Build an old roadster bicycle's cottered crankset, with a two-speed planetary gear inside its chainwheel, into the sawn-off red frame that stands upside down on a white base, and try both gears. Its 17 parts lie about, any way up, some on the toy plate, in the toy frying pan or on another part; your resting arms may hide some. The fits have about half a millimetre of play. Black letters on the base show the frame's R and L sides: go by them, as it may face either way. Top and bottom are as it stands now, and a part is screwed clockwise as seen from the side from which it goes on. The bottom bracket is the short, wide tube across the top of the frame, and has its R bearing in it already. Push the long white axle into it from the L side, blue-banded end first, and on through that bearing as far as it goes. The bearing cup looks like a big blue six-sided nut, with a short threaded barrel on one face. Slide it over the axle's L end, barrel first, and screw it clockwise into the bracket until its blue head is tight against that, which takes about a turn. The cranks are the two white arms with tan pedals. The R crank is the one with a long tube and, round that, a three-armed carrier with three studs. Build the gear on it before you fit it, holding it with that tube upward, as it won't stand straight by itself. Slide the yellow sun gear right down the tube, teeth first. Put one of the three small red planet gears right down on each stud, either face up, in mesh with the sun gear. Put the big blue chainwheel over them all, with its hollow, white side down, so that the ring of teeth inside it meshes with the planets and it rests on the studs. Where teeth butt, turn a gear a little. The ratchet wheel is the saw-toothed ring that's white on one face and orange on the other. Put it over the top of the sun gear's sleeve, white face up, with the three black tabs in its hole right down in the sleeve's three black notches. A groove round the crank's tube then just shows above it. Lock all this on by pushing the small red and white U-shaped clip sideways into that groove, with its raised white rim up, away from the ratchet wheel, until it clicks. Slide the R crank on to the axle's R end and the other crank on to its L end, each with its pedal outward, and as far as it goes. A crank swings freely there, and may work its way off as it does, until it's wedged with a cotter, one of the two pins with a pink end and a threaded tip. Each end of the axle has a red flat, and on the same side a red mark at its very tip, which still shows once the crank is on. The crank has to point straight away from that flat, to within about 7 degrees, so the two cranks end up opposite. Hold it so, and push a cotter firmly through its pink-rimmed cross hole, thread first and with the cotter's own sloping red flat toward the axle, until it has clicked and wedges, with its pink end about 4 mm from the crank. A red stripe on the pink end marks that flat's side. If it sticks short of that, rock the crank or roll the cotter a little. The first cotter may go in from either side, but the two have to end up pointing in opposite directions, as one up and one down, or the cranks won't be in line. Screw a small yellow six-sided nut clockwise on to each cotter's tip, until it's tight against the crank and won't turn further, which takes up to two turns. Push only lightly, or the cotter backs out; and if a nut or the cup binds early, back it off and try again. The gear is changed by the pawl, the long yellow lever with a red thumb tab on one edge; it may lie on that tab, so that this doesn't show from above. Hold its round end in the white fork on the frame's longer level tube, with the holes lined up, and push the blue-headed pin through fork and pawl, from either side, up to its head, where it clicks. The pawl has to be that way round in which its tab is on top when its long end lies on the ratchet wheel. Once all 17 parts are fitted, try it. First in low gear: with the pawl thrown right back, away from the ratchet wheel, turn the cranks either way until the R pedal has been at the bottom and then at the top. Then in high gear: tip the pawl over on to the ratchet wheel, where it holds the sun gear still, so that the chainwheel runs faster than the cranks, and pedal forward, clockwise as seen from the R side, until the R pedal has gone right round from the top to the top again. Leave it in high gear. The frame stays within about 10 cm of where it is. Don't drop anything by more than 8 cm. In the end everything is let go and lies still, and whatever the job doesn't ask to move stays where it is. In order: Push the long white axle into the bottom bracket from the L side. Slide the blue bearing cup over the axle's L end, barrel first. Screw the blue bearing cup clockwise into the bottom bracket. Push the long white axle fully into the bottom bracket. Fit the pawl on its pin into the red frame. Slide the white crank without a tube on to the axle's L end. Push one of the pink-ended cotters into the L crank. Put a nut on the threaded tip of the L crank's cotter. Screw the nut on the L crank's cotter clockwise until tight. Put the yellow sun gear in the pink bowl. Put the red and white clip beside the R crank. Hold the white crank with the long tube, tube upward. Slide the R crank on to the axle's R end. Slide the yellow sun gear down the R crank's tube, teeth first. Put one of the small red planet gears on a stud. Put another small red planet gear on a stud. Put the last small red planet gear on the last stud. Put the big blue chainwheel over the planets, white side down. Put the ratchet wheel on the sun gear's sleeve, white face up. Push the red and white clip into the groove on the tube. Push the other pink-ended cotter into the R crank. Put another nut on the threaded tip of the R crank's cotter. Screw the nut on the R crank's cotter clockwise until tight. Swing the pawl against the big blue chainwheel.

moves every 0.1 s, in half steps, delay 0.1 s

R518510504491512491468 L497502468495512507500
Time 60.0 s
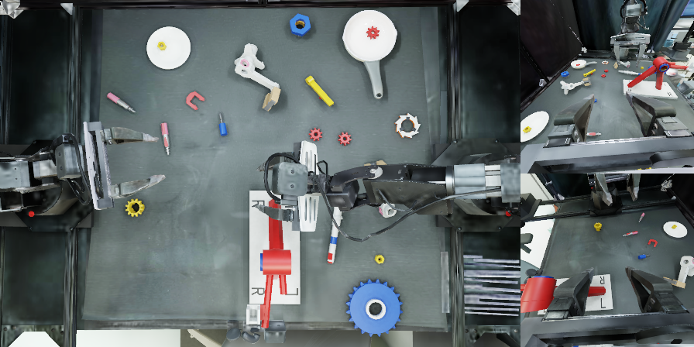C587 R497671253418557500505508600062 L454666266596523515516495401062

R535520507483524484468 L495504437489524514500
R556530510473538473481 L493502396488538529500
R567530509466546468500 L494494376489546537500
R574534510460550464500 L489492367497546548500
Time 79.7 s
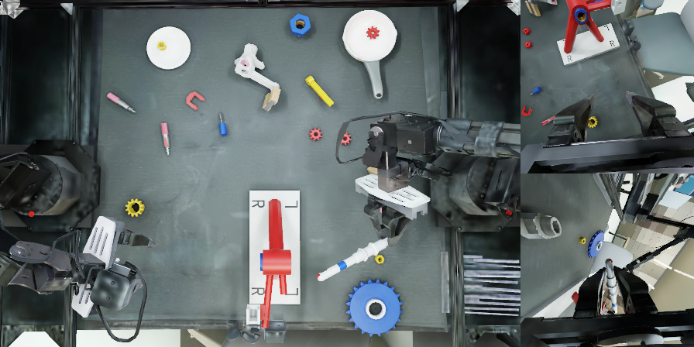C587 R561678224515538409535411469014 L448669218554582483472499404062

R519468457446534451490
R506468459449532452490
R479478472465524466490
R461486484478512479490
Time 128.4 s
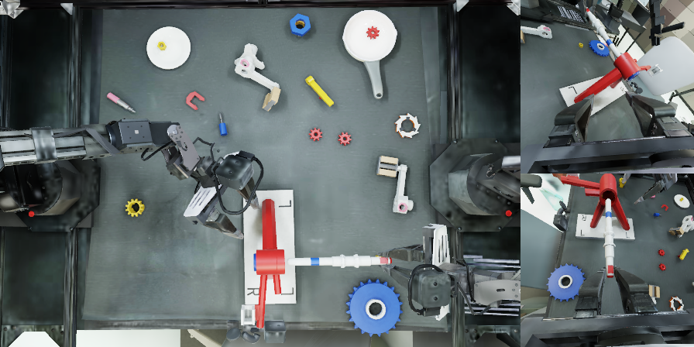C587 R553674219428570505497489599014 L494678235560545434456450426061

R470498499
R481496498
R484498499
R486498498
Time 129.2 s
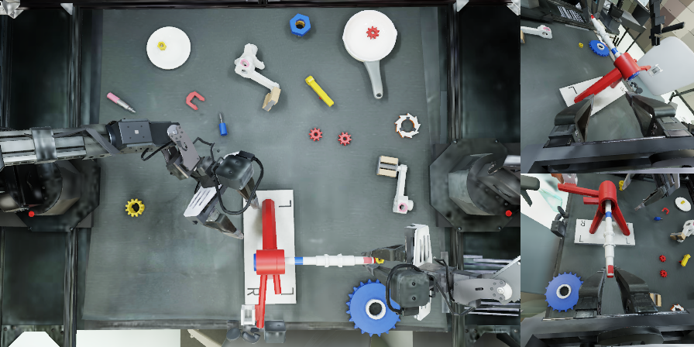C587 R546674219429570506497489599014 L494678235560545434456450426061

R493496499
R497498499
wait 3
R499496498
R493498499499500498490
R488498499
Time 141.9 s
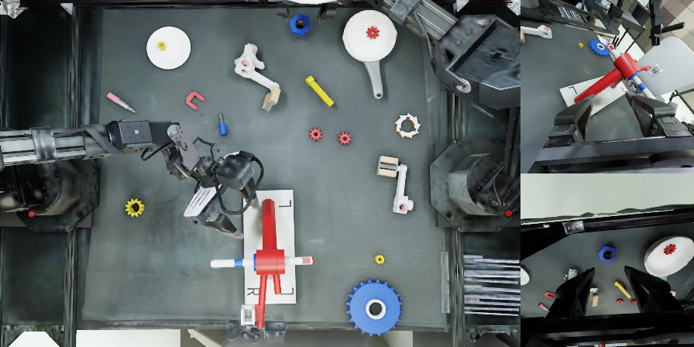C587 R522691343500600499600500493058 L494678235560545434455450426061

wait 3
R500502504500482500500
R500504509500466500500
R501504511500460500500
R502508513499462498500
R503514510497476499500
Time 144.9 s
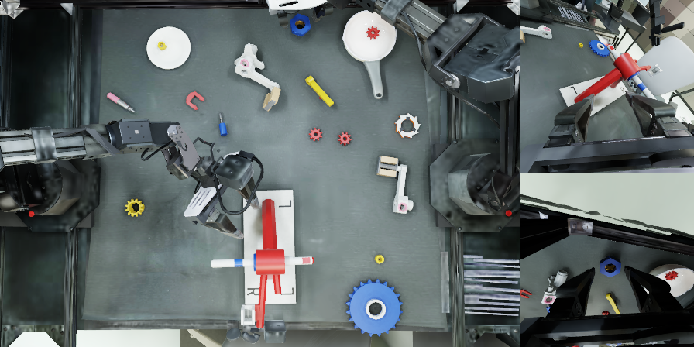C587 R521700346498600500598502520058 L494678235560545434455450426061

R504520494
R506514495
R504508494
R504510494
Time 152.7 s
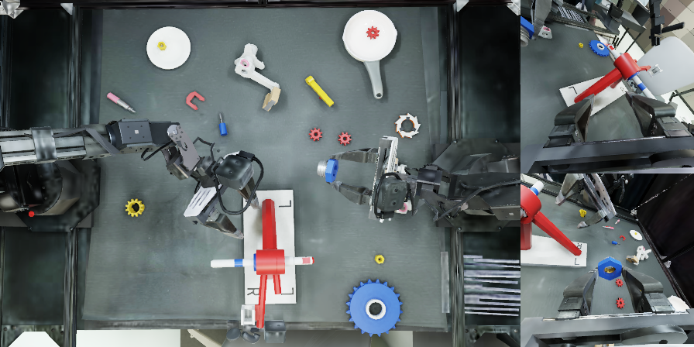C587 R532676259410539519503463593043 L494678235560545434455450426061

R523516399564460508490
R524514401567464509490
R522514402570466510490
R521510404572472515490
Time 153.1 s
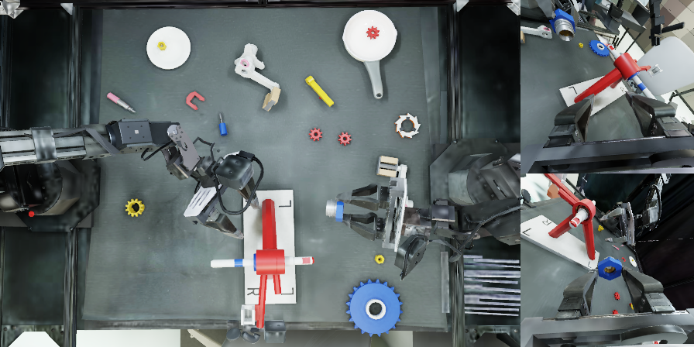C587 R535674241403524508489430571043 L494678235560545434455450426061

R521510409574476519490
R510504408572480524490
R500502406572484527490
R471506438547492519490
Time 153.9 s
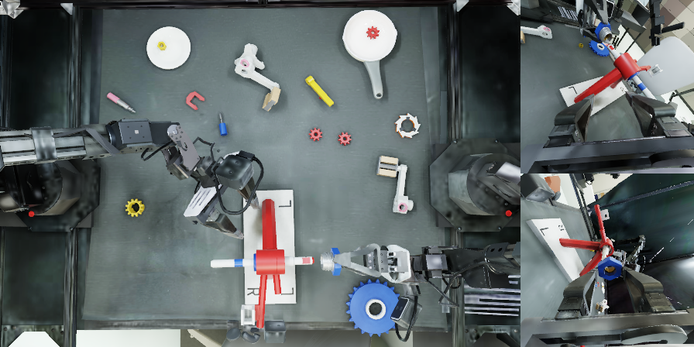C587 R531671219400500499500402520043 L494678235560545434455450426061

R502522495507498496490
R502522495506498495490
R502520495504498496490
R502514495
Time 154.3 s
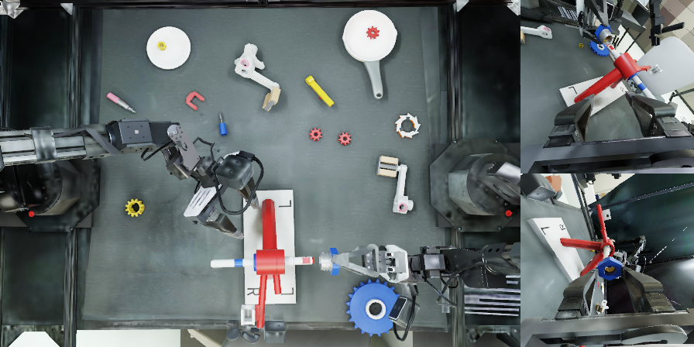C587 R530672219400501499499402519043 L494678235560545434455450426061

R501510497
R502506499
hold
hold
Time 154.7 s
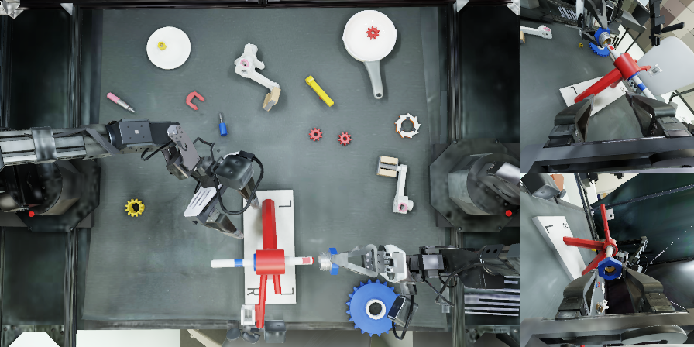C587 R531673219400502499498402517043 L494678235560545434455450426061

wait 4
R496500502
R492498502
R488496504500498500490
R485496505
R480494510
R479494508
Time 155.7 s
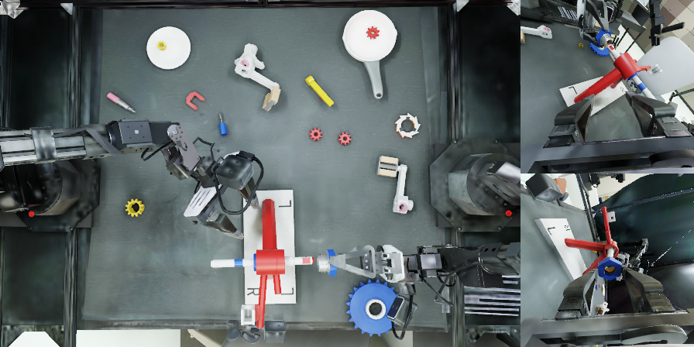C587 R529673218400503496497401517043 L494678235560545434455450426061

R484492508
R485494505
R482492505
R482496505
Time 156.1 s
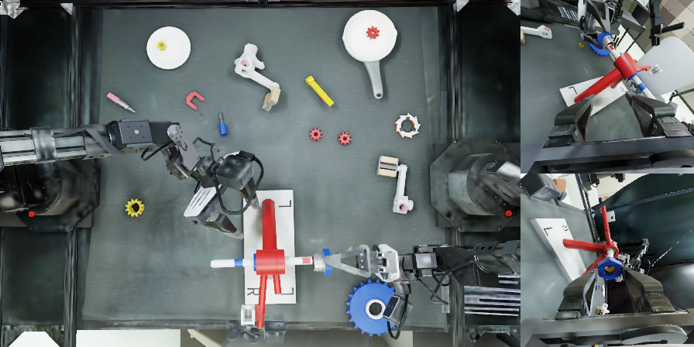C587 R527673218400503496497402517043 L494678235560545434455450426061

R481494507
R479496506
R480498505
R480498505
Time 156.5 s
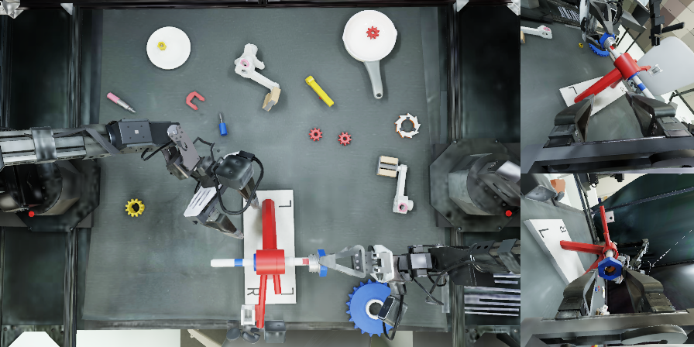C587 R525673218400502496497402518043 L494678235560545434455450426061

R481496503
R482498505
R480498505
R480496505
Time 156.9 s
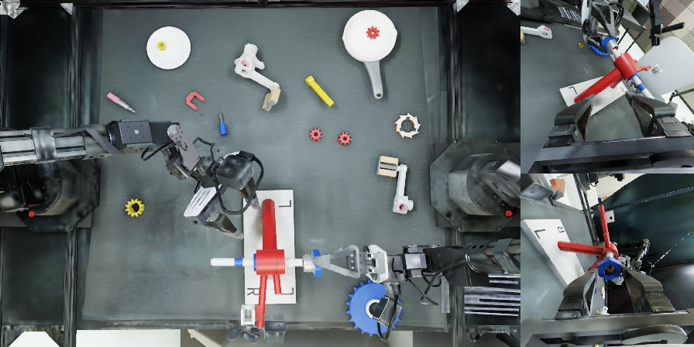C587 R522672218400502496497402518043 L494678235560545434455450426061

R481496507
R480496505
R480496505
R483494506
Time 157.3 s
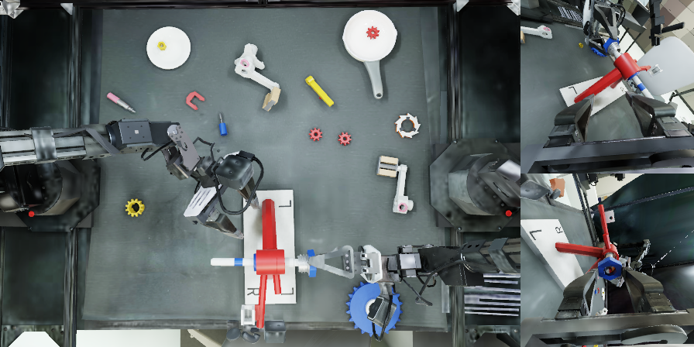C587 R520672218400502496497402518043 L494678235560545434455450426061

R480496505
R479496506
R481494507
R480494505
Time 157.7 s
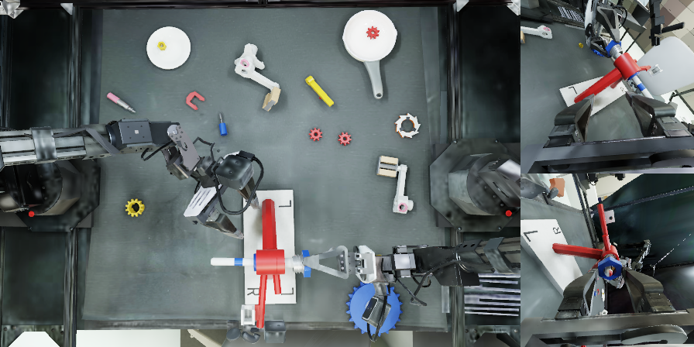C587 R517672218400503496497402518043 L494678235560545434455450426061

R479496506
R480496505
R480494505
R480496505
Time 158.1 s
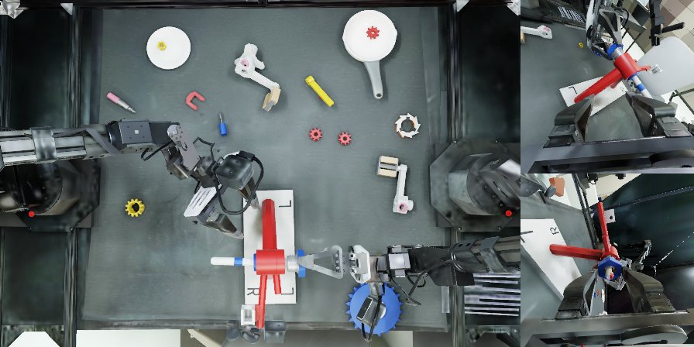C587 R515672218400503496497402518043 L494678235560545434455450426061

R483496506
R484494504
R484496504
R500500500
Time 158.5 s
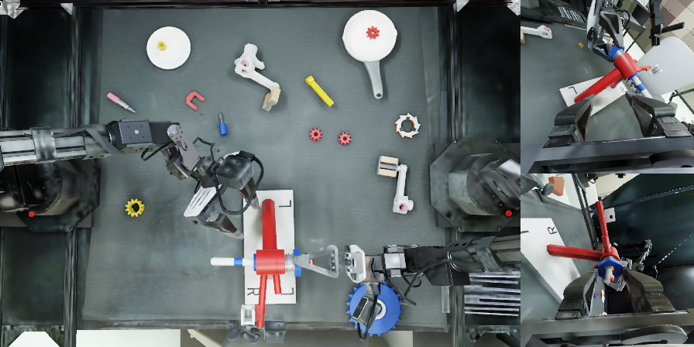C587 R513672218400503497497402518043 L494678235560545434455450426061

R500500500
hold
hold
hold
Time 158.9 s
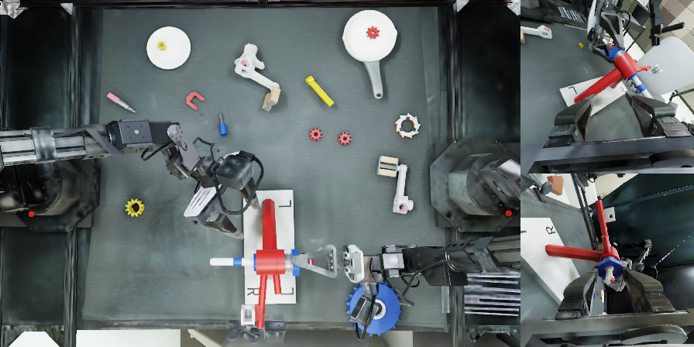C587 R513672218400502497497402518043 L494678235560545434455450426061

R494498501
R487498502
R483496502
R500500500
R500500500
hold
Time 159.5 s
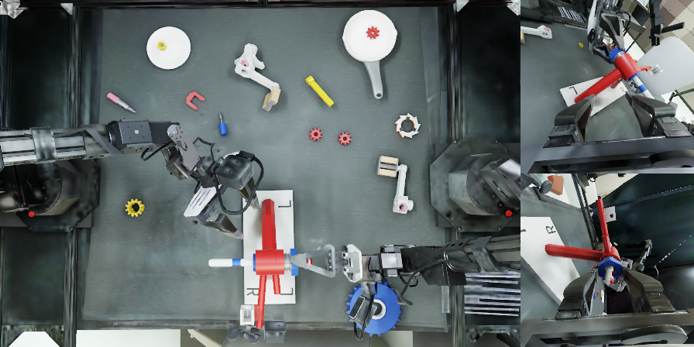C587 R512672219400502497497402517043 L494678235560545434455450426061

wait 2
R495498503
R491498500
R487498502
R500500500
R500500500
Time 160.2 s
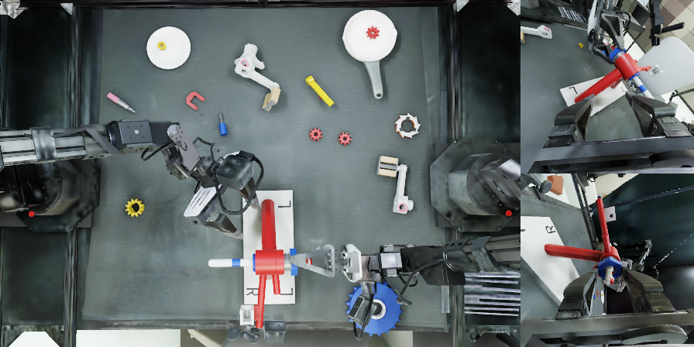C587 R512672219400502497497402517043 L494678235560545434455450426061

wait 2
R499500498455500500490
R500500500412500499490
R500500500387500498490
R500500500382500497490
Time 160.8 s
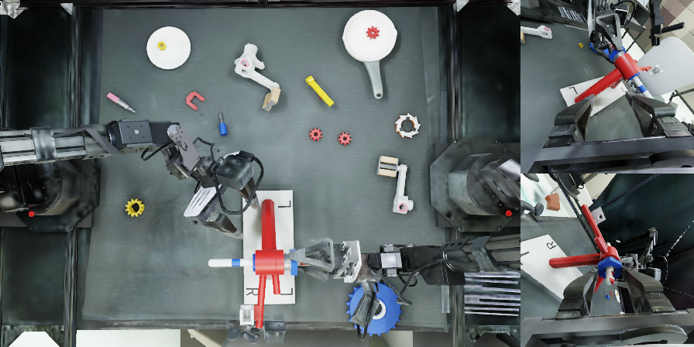C587 R512672219400501497497414550043 L494678235560545434455450426061

R500498500382500497490
R502498499382500497490
R503498501385500498490
R499498503385500498490
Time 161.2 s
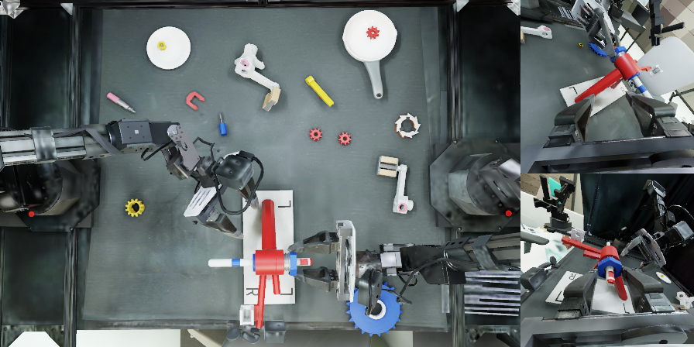C587 R511673218400502497497474597043 L494678235560545434455450426061

R499498503383500498490
R500498504383500498490
R501498506385500498490
R499498507386500497490
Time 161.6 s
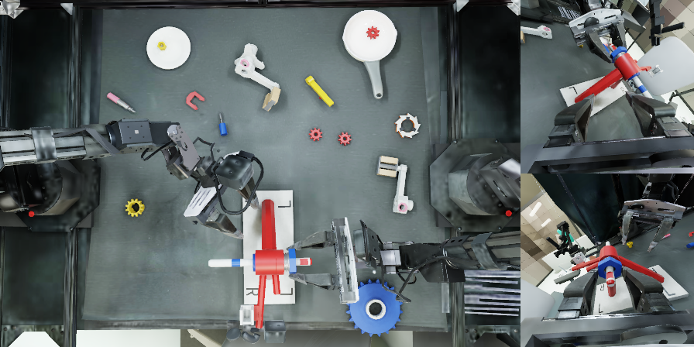C587 R511673218400502496497550587043 L494678235560545434455450426061

R497500508386502497490
R499500507387502498490
R502502508386502497490
R500500509387502498490
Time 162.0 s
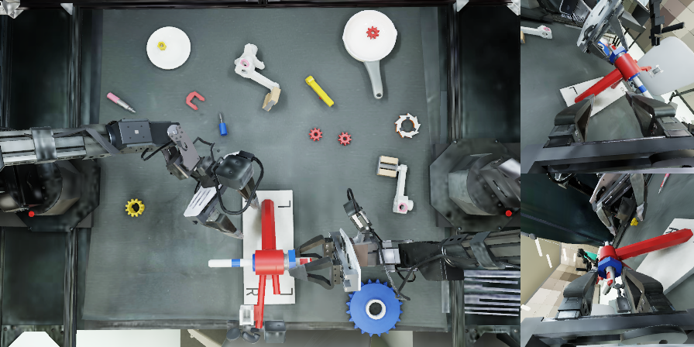C587 R511672217400501496500596527043 L494678235560545434455450426061

R502502508386502497490
R497504508386502497490
R496506509388502496490
R493506508388502496490
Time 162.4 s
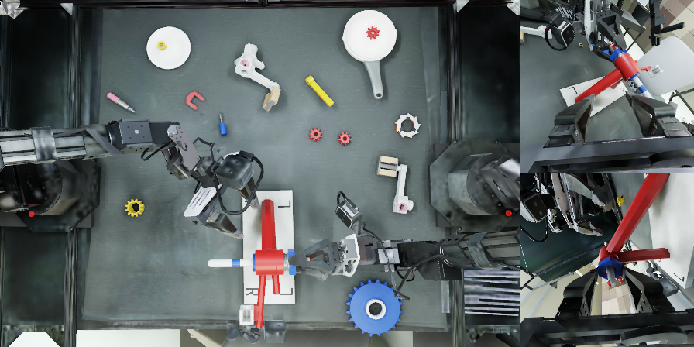C587 R511672217400500496502588452043 L494678235560545434455450426061

R495508507388502496490
R495508507386502495490
R496510506386502495490
R497508504386502495490
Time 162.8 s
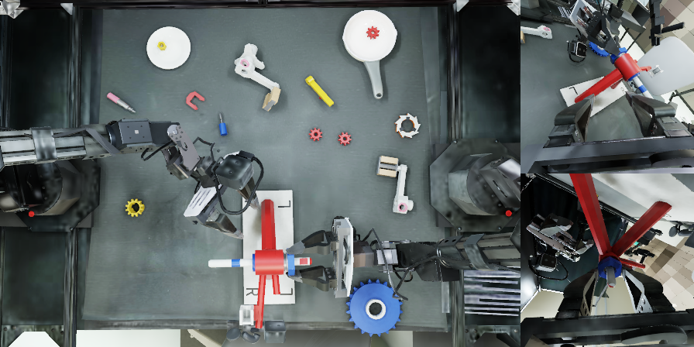C587 R510671217400500496503530405043 L494678235560545434455450426061

R499510503430502495490
R501508502475500495490
R504510503
R503510501
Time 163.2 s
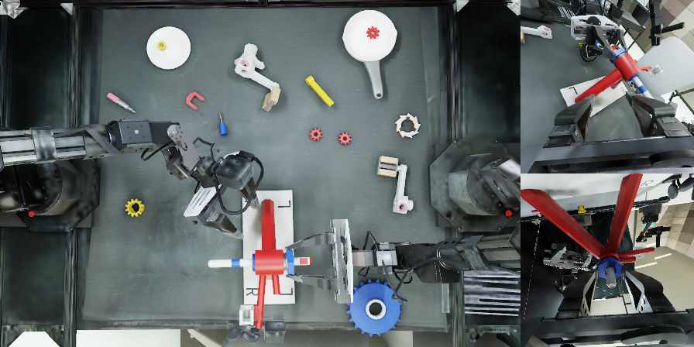C587 R510671218400500497503490401043 L494678235560545434455450426061

R500500500500500500490
R500500500
hold
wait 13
R500500500500500500519
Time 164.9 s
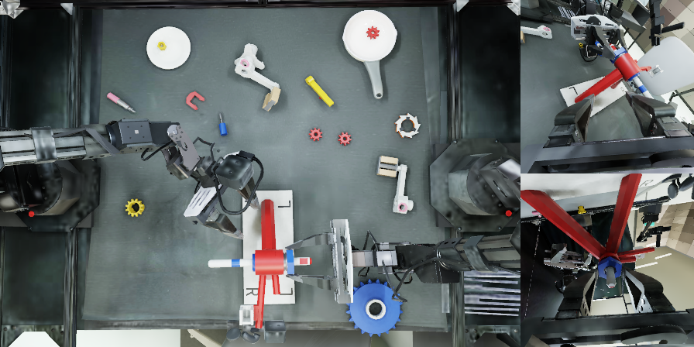C587 R510671218400500497503489401043 L494678235560545434455450426061

R500498500500500500519
R500498500550500502517
R500496500600500503500
R501496502625500504500
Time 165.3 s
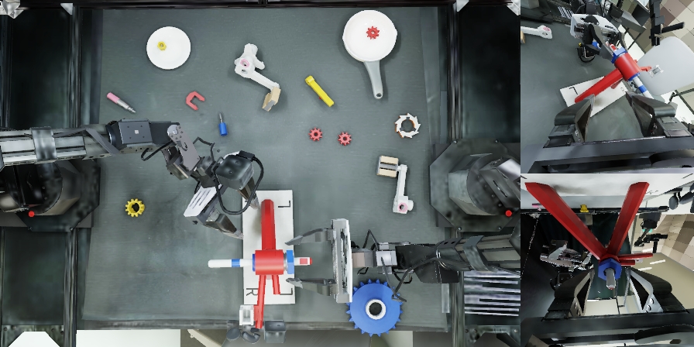C587 R510672217400501497503510401060 L494678235560545434455450426061

R501496506631502503500
R500496509632502505500
R500494513632502505500
R501490511632502505500
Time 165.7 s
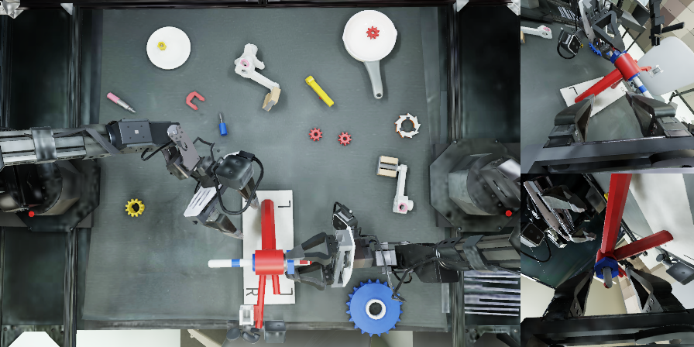C587 R510673216400501496503581442060 L494678235560545434455450426061

R502490513632502505500
R501490511632502505500
R503492510632502505500
R501492511632502505500
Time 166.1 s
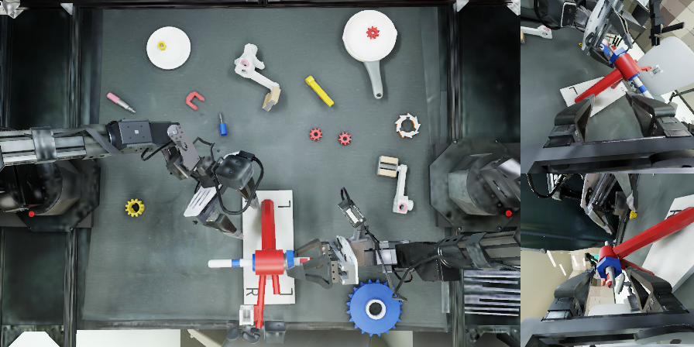C587 R510672217400501496499597525060 L494678235560545434455450426061

R501490511632502505500
R502492508632502505500
R502490508631502506500
R503490505630502504500
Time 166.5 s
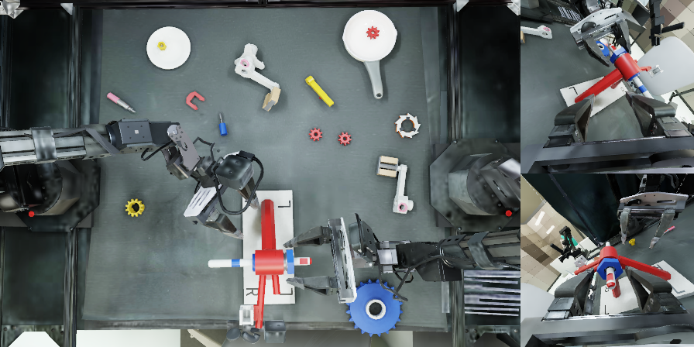C587 R510673218400501496497542591060 L494678235560545434455450426061

R504488503630500504500
R502488499630500504500
R500486500629500507500
R499486498627500508500
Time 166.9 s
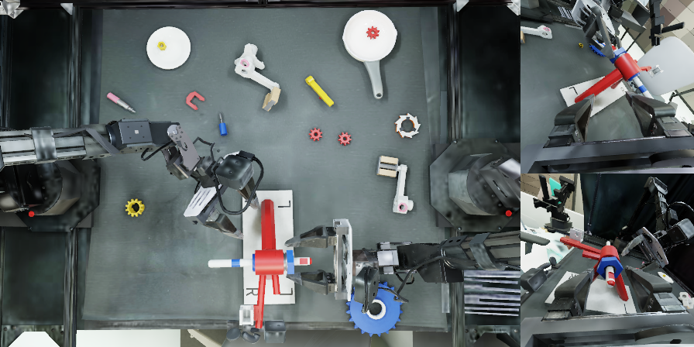C587 R510673219400503496496456590060 L494678235560545434455450426061

R497486499627500508500
R499488498628500505500
R497490499628500505500
R497490499626500506500
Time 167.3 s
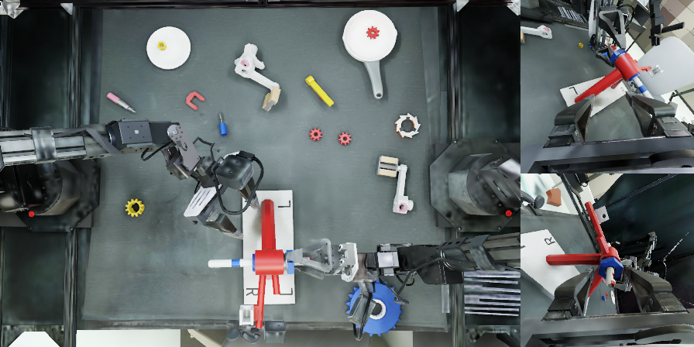C587 R510672219400502496497403524060 L494678235560545434455450426061

R497492499626500506500
R499490498579500505500
R499488498530500505500
R497488499
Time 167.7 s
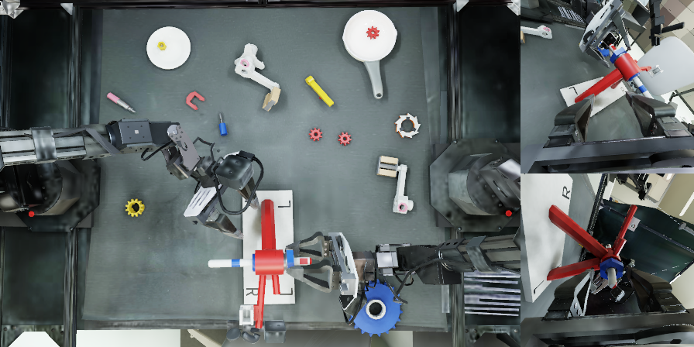C587 R510672218400503497499409459060 L494678235560545434455450426061

R499490498
R499490498
R499490498
R499490498
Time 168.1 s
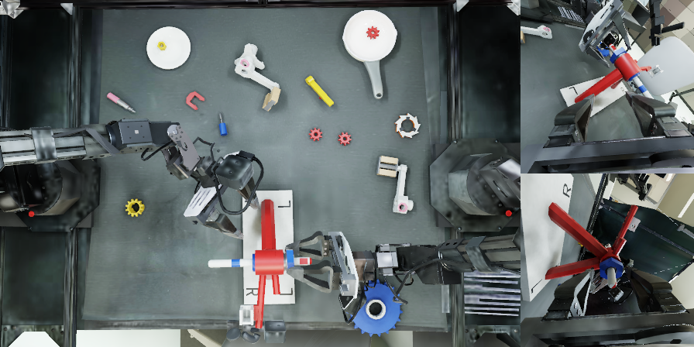C587 R510672218400502497500409458060 L494678235560545434455450426061

R498492501
R499494498
hold
hold
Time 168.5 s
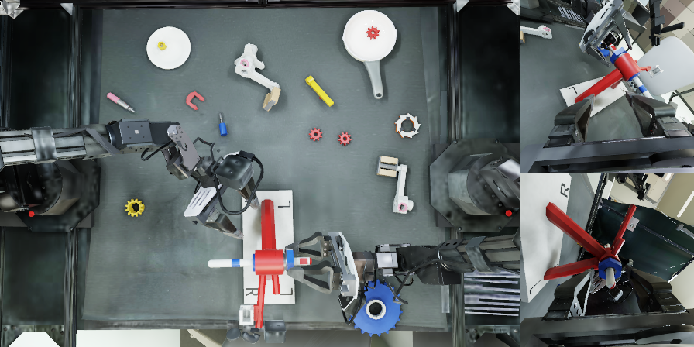C587 R510671218400501497500409458060 L494678235560545434455450426061

hold
hold
R500498500498500501460
R500498500500500500460
R498498501500500500460
